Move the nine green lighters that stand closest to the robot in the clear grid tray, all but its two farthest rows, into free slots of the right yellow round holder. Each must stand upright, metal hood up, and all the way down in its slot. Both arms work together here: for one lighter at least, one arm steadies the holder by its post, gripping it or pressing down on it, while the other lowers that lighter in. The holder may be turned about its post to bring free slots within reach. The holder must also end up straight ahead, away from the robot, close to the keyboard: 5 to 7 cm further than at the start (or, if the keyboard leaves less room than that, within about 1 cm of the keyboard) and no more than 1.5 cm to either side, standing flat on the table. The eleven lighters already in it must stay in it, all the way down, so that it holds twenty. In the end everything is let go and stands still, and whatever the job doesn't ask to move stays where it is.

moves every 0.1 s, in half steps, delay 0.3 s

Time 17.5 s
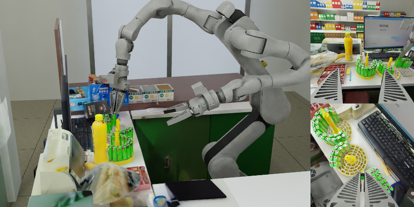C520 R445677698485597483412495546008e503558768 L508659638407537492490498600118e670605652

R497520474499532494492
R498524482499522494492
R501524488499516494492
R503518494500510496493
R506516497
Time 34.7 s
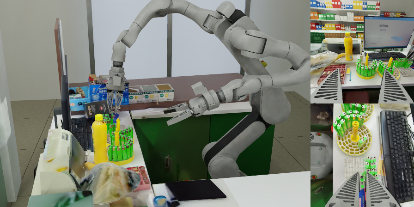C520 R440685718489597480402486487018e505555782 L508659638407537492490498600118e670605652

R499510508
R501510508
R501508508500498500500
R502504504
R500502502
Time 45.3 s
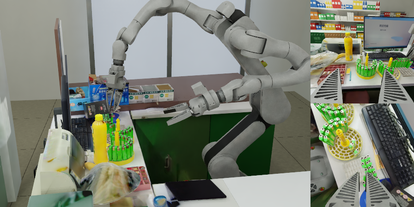C520 R439682716486598483402489519018e505553777 L508659638407537492490498600118e670605652

R502508518502478504500
R502510518500478502500
R501504510500488500500
R499508508500494500500
R503512506500492500500
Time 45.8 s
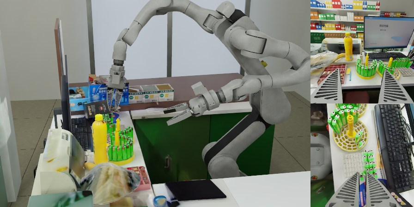C520 R439684723487597482401485494018e507552783 L508659638407537492490498600118e670605652

R503514508500492500500
R503512508500494500500
R503512508500494500500
R503512506502494500500
R502510504
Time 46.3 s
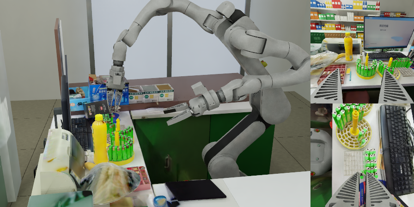C520 R439686725487597480402484487018e507553785 L508659638407537492490498600118e670605652

R502506502
R502504502
hold
hold
hold
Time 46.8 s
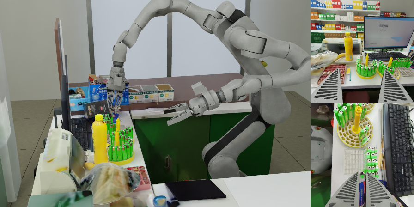C520 R439687726487597481403484484018e507554785 L508659638407537492490498600118e670605652

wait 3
R498510500
R496520500
R498522498
R496520498
R496512498
R496506498
R496500498500500500483
R496498498500500500483
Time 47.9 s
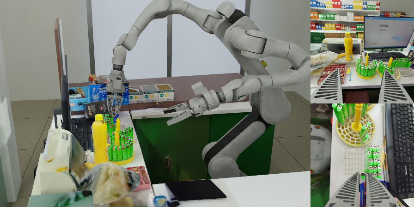C520 R439692726488597481403485483018e506557784 L508659638407537492490498600118e670605652

R500498496500500500492
R500500496500500502492
R500500496500500500492
R502490498
R502480498
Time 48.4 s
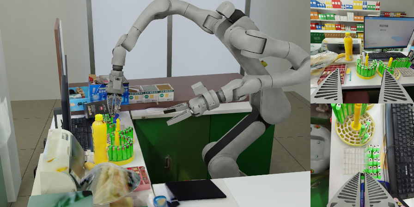C520 R438692726488597481403485483009e506558784 L508659638407537492490498600118e670605652

R514460501498506500492
R522442504498514498492
R517426494498526496492
R510416483497534494492
R497422468499536494492
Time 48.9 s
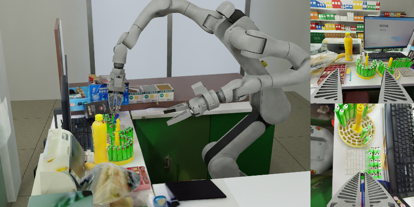C520 R441688726489598481402486486009e507554784 L508659638407537492490498600118e670605652

R486430456499536494492
R477450447499534494492
R474466445499534494492
R482484460501524494492
R480496458501522494492
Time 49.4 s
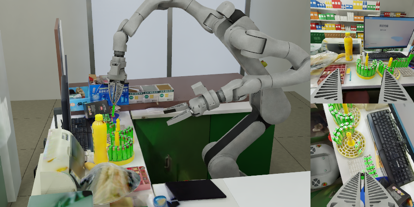C520 R442670717489598481401491515009e508546780 L508659638407537492490498600118e670605652

R476498443499528492492
R485502452499522494492
R487516454499524494492
R482524446499530492492
R489524455501522494492
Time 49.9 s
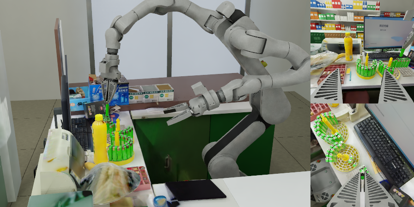C520 R435666705489598482407496536009e505551767 L508659638407537492490498600118e670605652

R508542461499516494492
R513550467499514494492
R513550475500512496492
R520542486500506498492
R522534498
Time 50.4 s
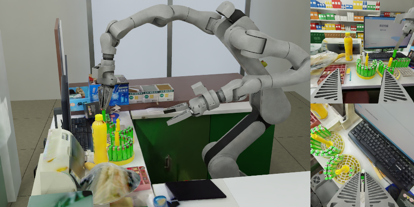C520 R432671694490598483416501554009e503565752 L508659638407537492490498600118e670605652

R517526506
R510516503
R506508501
R502506498
R498508496
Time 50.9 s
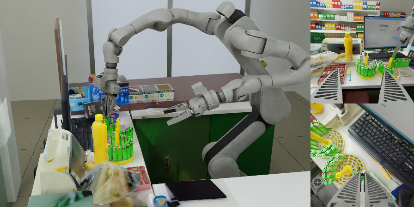C520 R436681692491598484418502557009e503571751 L508659638407537492490498600118e670605652

R498510496
R500512498
R500512498
R500512500
R498508500
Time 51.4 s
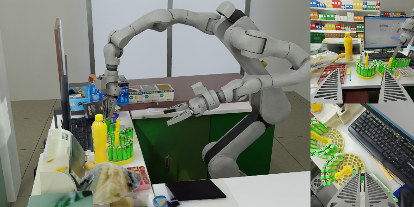C520 R437683692491598483418502557009e503571752 L508659638407537492490498600118e670605652

R498504500
hold
hold
hold
R500502502
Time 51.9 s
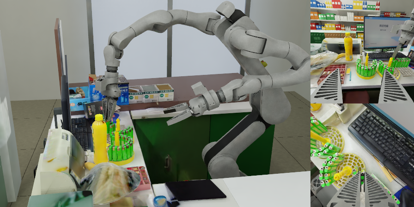C520 R437685692491598483418502557009e503573752 L508659638407537492490498600118e670605652

R500502504
R500504502
R500506502
R500508500
R502506500
R500506500
R500506500
R500506500
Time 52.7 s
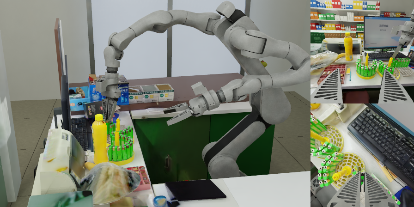C520 R437686692491598483418502557009e503573752 L508659638407537492490498600118e670605652

R500504500
R500504500
hold
R500504500
hold
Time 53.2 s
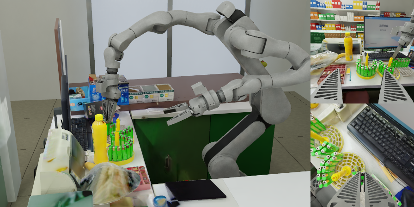C520 R437687692491598483418502557009e503574752 L508659638407537492490498600118e670605652

R498504500
R498504502
R500506502
R500506502
R500508502
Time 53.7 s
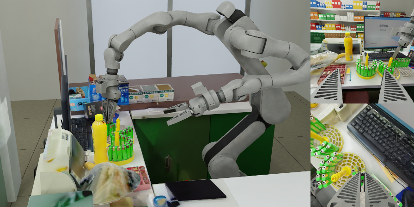C520 R437688692491598483418502557009e503575752 L508659638407537492490498600118e670605652

R498510502
R498510502
R498510502
R498506502
R498504502
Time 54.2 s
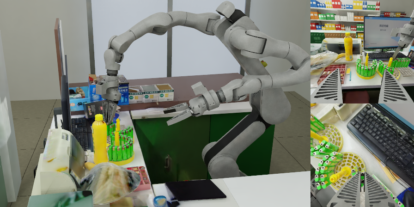C520 R437690692491598483418502557009e503576751 L508659638407537492490498600118e670605652

hold
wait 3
R500500502500500500514
R500500502500500500505
hold
hold
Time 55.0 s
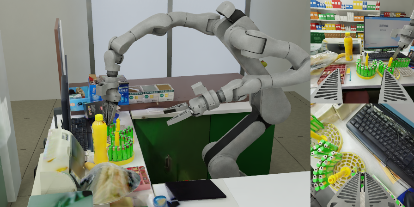C520 R437691692491598483418502557009e503577751 L508659638407537492490498600118e670605652

hold
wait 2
R500486498
R500474498
R498462516502486502505
R499456532504470504505
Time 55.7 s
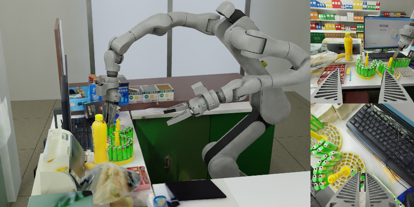C520 R437691692491598483418502557013e503576752 L508659638407537492490498600118e670605652

R491462547503462506500
R490470553503462506500
R492482559503462506500
R492488559503460506500
R494494560504460504500
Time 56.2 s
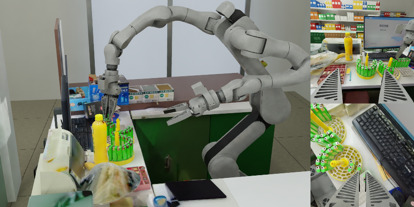C520 R436684700491598484408498539017e502566759 L508659638407537492490498600118e670605652

R496498554504464504500
R499498532502478504500
R499502526500482502500
R495506530502478502500
R497508532502480502500
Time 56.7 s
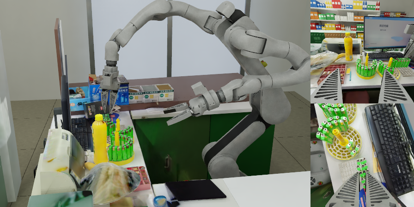C520 R434683714491599486401492508017e503559770 L508659638407537492490498600118e670605652

R500504520502484502500
R500506516502488502500
R501508510500492502500
R499510510500494500500
R497508510
